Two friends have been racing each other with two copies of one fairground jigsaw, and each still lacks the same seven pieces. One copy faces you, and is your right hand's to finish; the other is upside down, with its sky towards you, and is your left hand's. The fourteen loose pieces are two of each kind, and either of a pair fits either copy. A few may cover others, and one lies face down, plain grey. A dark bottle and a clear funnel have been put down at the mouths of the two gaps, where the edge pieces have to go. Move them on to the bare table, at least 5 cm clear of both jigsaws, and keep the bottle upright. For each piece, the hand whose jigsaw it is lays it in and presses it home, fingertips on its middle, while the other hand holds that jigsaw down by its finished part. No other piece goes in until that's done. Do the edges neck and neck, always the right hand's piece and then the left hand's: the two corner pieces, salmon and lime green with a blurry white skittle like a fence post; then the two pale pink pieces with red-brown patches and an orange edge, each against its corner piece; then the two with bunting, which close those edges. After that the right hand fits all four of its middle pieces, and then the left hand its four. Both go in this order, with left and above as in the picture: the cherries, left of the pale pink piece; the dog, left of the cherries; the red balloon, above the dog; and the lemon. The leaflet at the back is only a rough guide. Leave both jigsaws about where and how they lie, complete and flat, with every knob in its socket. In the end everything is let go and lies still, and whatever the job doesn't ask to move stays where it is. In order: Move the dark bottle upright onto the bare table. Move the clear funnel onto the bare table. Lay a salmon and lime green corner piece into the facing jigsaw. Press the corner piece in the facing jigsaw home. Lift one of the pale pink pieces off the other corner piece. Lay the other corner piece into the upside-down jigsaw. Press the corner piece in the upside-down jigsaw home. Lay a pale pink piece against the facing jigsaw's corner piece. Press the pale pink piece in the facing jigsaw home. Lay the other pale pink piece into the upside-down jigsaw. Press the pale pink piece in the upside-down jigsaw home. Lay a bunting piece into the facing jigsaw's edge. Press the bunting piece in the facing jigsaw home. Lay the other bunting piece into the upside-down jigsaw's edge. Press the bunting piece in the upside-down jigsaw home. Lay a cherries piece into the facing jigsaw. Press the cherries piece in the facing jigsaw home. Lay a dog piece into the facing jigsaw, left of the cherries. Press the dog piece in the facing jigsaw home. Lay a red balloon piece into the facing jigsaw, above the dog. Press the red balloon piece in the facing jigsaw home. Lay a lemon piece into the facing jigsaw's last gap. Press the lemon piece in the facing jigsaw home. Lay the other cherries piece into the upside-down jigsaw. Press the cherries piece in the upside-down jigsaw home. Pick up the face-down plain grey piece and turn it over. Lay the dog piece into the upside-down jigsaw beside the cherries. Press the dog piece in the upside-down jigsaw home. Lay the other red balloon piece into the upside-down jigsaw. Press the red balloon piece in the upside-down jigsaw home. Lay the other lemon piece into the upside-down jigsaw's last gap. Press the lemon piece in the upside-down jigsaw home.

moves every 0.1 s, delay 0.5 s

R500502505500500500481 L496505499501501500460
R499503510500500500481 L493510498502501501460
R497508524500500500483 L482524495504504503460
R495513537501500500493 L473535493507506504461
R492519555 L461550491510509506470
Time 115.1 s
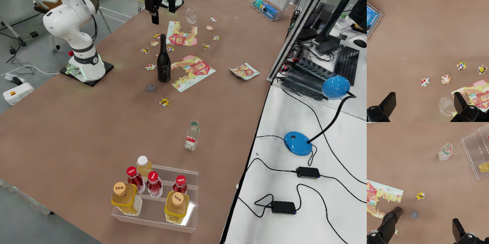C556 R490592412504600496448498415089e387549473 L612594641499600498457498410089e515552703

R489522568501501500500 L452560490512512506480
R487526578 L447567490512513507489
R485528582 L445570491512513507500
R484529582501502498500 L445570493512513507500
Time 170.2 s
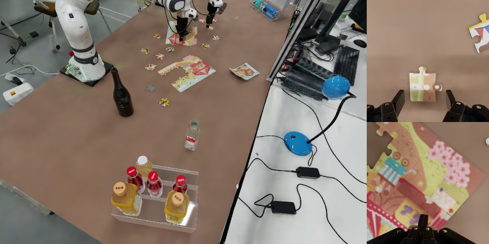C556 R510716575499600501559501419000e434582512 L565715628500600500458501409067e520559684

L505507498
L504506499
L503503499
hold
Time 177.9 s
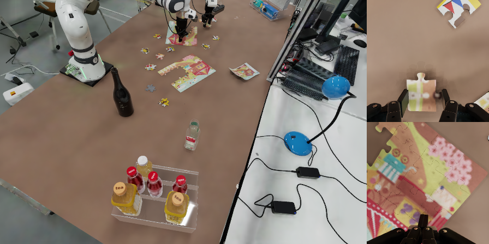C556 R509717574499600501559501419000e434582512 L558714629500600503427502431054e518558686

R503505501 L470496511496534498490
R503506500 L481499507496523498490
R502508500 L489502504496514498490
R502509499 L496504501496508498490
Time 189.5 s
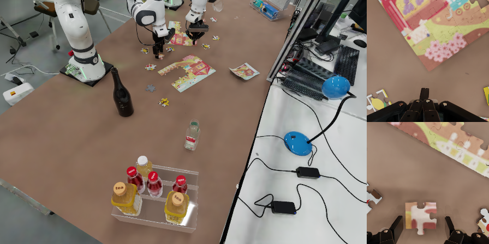C556 R473717530500600501468501405068e412558497 L530704548498600500401498485000e519582654

R506501504 L504520493501497496500
R506501503 L502516494501498496500
R504502502 L502513496501498495500
R502501500 L501512496501498495500
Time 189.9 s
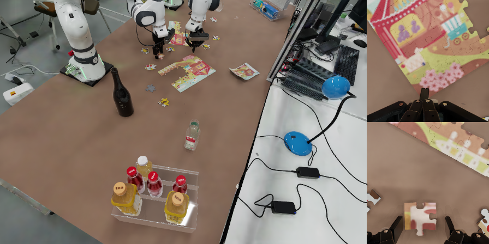C556 R473718530500600501467501405068e412559497 L530710535497600500402497482000e518596645

L501511497501498495500
L501511497501498496500
L502511497501498496500
L502511498500498496500
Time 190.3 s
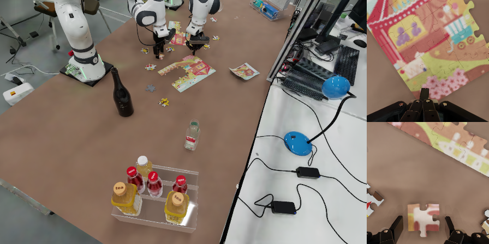C556 R474718531500600501466501406068e413559498 L530713534497600500402497482000e519599643

L501510498500499496500
L500507497
L500503496
L501501497
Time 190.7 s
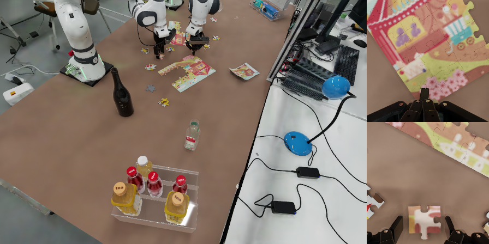C556 R474718531500600501466501406068e414560498 L530713534498600500402498481000e518600643

L502499498
L502499499
hold
hold
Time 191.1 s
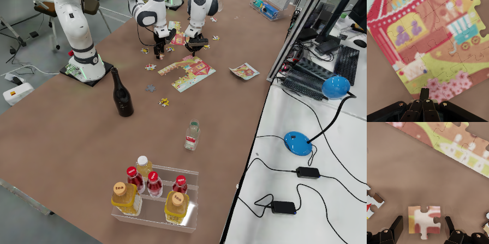C556 R474718531500600501467501406068e414560498 L530716534501600502402501480000e517601642

hold
hold
hold
L499500502
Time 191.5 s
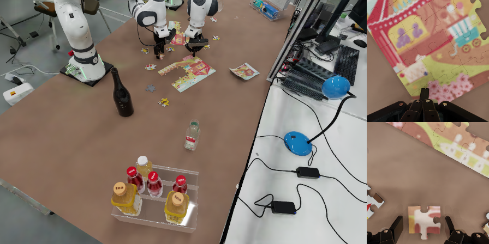C556 R474718531500600501467501406068e414560498 L531716533502600501402502480000e517602642

L499500502
L499500502
L499500502
L499500502
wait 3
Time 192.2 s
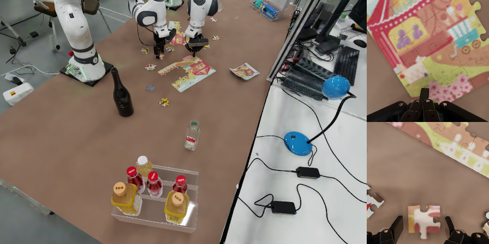C556 R474718531500600501467501406068e413559498 L531716533502600500402502480000e517602642

hold
hold
hold
R500502500
R500504500
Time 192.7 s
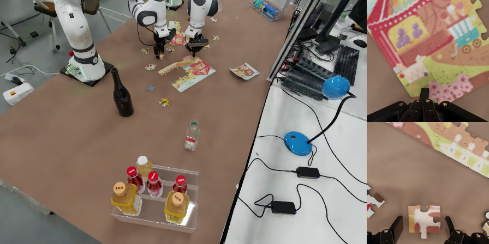C556 R474718531500600501467501406068e413559498 L531716533502600500402502480000e517602642

R500505500
R500506500
R501508501
R501509501
R502509501
R503509502
R503508502
R504507502
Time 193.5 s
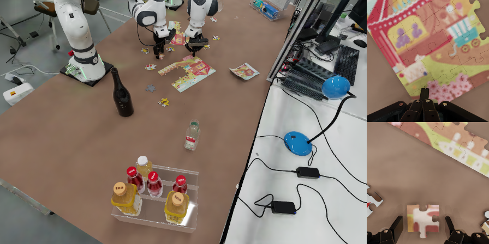C556 R474718530499600501467501406068e413559498 L531716533501600500402501480000e517601642

R504507502
R504507502
R504506503
R504505503
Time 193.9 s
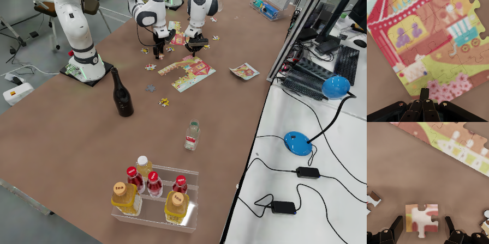C556 R473719530499600501467500406068e414560498 L531716533501600500402501480000e517601642

R504503502
R503501502
R502500502
R501499501
hold
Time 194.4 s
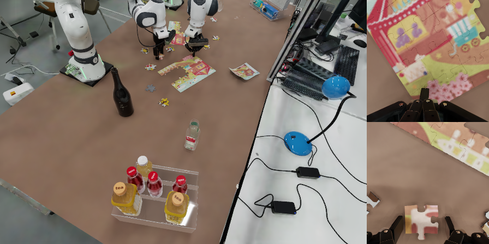C556 R473720530499600501467501406068e414560499 L531716533501600500402501480000e517601642

hold
hold
hold
R499499500500499500494
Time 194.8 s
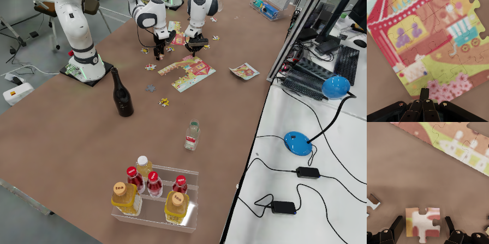C556 R474721531500600501467501406068e415561499 L531716533501600500402501480000e517601642

R499499500500500500494
hold
hold
R499499500500500500496
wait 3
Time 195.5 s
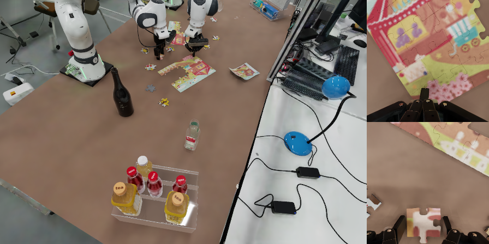C556 R474721531500600501467501406062e415561499 L531716533501600500402501480000e517601642

R499500498500500500495
R499500498500500500495
R499500498500500500487
R498501497499500500492
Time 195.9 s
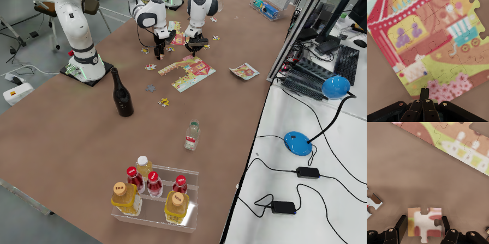C556 R474720531500600501467501405058e415561499 L531716533501600500402501480000e517601642

R499501497499500500493
R498501497499500500495
R498501497499500500495
R498501497499500500495
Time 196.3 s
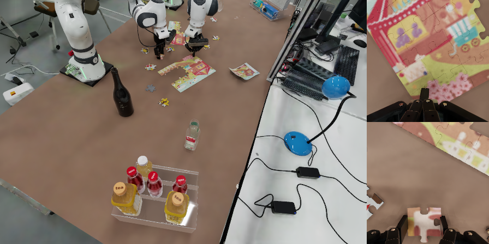C556 R474720531500600501468502405053e415561499 L531716533501600500402501480000e517601642

R498501497
R498501497
R498501497
R499501498
R499502498
R499502499
R499502499
R499499499500500500460 L501502500
R499497499 L500503500
R499492499500499500490 L500505500
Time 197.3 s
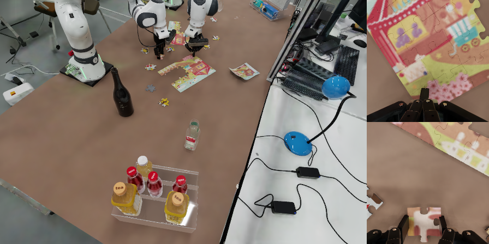C556 R474720531500600501467501405050e415561499 L531716533501600500402501480000e517601642

R499487499500498500490 L500506499
R500481498500488500490 L500507499
R502475498500479500490 L499507499
R506470490500467500490 L499508499
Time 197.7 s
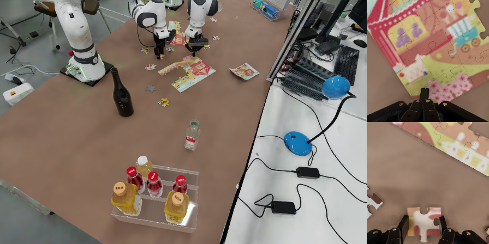C556 R474720531501600501468501405050e415560499 L531716533501600501402501480000e517601642

R508469484500459500490 L499507499
R510472477500454499490 L499507498
R511476473500452499490 L499507498
R510481471500451500490 L499507498
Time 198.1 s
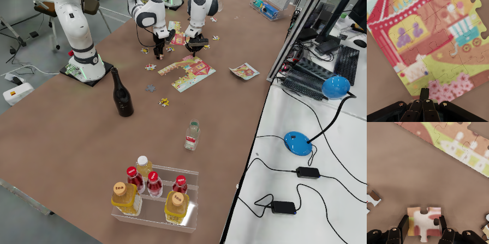C556 R473719530500600501472501404050e414560498 L531716533502600501402502480000e517601642

R510484471500450500490 L499507498
R511487471501450500490 L499507498
R512488471501449499490 L500507498
R512490472501450500490 L500505499
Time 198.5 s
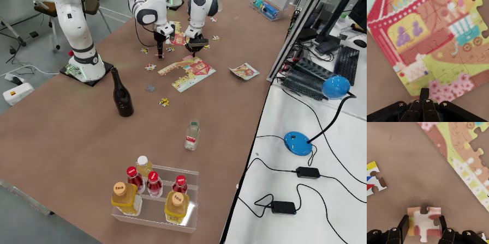C556 R475713525500600500511500401050e410557493 L531717534501600501402502480000e517602642

R512490473501450500490 L500503499
R513490474501450500490 L500504499
R514490474501450499490 L500506500
R515491473501450499490 L500508501
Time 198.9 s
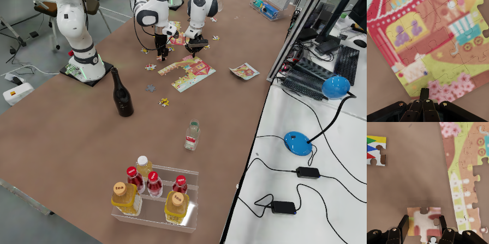C556 R478711514499600499558500418050e409555489 L531718534501600501402501480000e517602642

R515492473501450500490 L500509501
R516493472501450500490 L499511502
R517493472501449500490 L499513503
R519495473501449499490 L499513503
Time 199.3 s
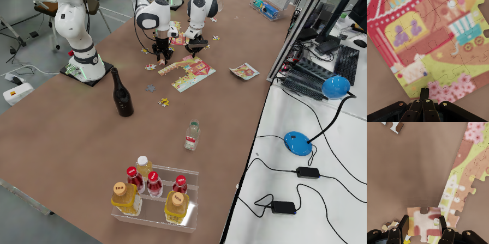C556 R480711504499600499590501457050e409555485 L531719534501600501402501480000e517603642

R520498473501450499490 L499512503
R520502478501455500490 L499512503
R519507482501460500490 L499512503
R518511491501473500490 L499512503
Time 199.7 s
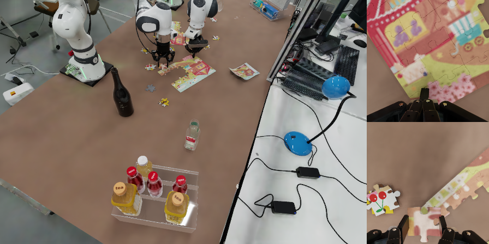C556 R482711494498600499600502506050e410555482 L531719534501600501402501480000e517603642

R517514497501484500490 L499512503
R517513503501491499490 L499512503
R517512505502495498490 L499512503
R518509505502496497490 L499512503
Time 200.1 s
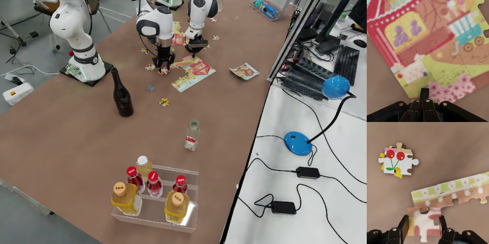C556 R484711484499600498586502551050e411555479 L531719534501600501402501481000e517603642

R518507504502497497490 L499512503
R518505503501497497490 L499512503
R518504503501498497490 L499512503
R517503502501498497490 L499512503
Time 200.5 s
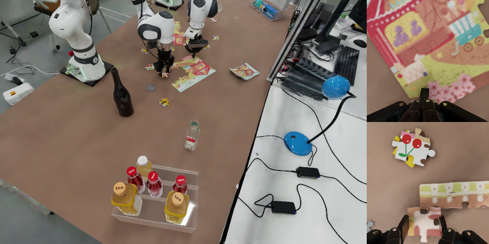C556 R484715482497600498577504564050e414557478 L531719534501600501402501481000e517603642

R517502502501499497490 L499512503
R517501502501499497490 L499512503
R517501502501499497490 L499512503
R517500502501499497490 L499512503
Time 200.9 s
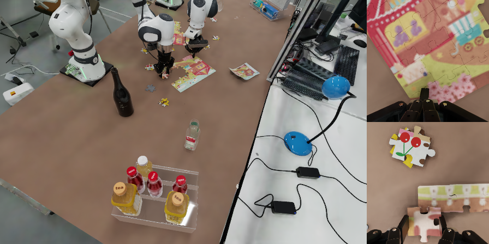C556 R484718482497600498576504565050e417559477 L531719534501600501402501481000e517603642

R517499501501499497490 L499512503
R517499501501499497490 L499512503
R517499501501499497490 L499512503
R514500502 L499512503
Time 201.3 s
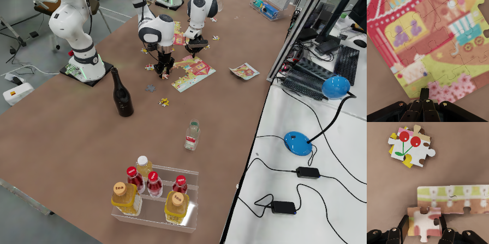C556 R484719482497600499576503565050e418559477 L531719534501600501402501481000e517603642

R509500503 L499512503
R505501503 L499512503
R501500502 L499512503
L499512503
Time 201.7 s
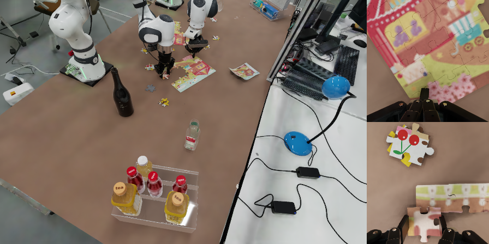C556 R485719482498600499576503565050e418559477 L531719534501600501402501481000e517603642

L499512503
L499512503
L499512503
L499512503
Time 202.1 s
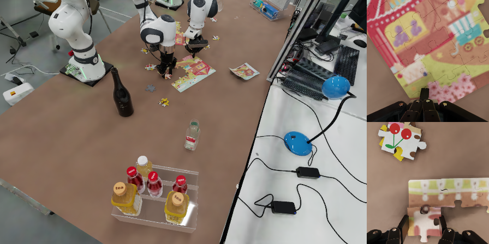C556 R488719483499600499575501566050e420560476 L531719534501600501402501481000e517603642

L499512503
L499512503
L499512503
L499512503
L499512503
L499512503
L499512503
L499512503
R500499499 L499512503
R501500498500501500490 L499512503
L499512503
L499512503
L499512503
L499512503
L499512503
L499512503
L499512503
